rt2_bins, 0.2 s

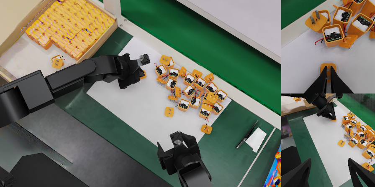R 431 -225 146, 41 70 -59, 87 -50 1, 69. L 588 -10 17, 49 -42 -77, -65 -76 0, 6. Camera 185 -289 1394, 24 17 -96, 57 -82 0

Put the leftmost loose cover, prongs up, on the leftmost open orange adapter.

0 128 128 128 128 128 128 77 129 129 128 129 128 128 255
